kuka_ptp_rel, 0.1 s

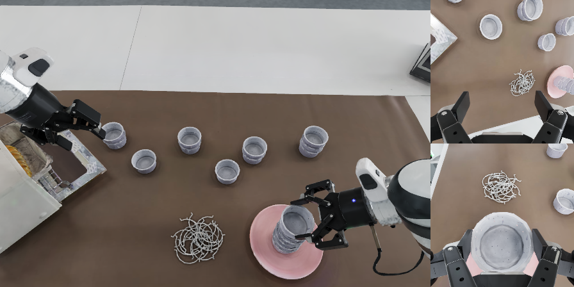R joints 14 -27 -2 -157 60 127 -115, 363 -181 169, 3 73 -69, 100 -4 1, 76. L joints -13 -14 5 -121 -23 111 -2, 498 288 286, 4 -38 -92, 7 -92 38, 88. Camera 151 16 792, 56 -2 -83, 0 -100 2

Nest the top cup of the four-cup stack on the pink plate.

R: GRIP(35.6)
L: PTP_REL {A1 -0.04, A2 0.00, A3 0.04, A4 0.04, A5 0.09, A6 -0.09, A7 -0.04}
L: GRIP(88.2)
